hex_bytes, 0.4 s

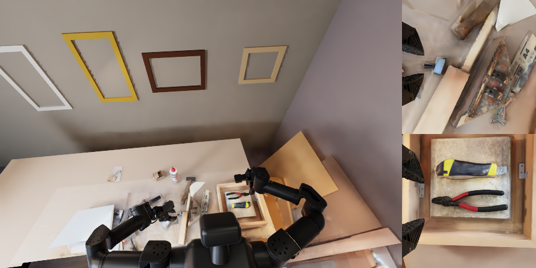R 326 1167 487, 4 100 0, -9 1 100, 56. L -221 1306 351, 46 87 20, 40 0 -92, 29. Camera 1336, -2 75 66, 100 2 0

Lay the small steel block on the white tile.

8008008008008008006997FF7FE888800800800AF6
